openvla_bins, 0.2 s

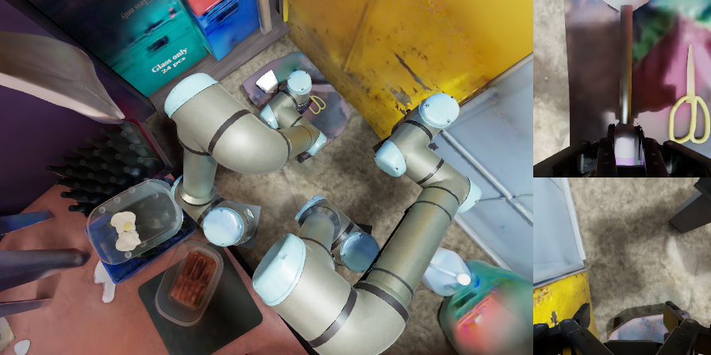R 399 -111 917, 9 11 99, -88 48 3, 85. L 127 -257 1185, 9 11 99, 78 -62 0, 25. Camera 1391, -9 -11 -99

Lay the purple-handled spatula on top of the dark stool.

128 128 128 128 128 128 250 129 129 137 128 128 128 30
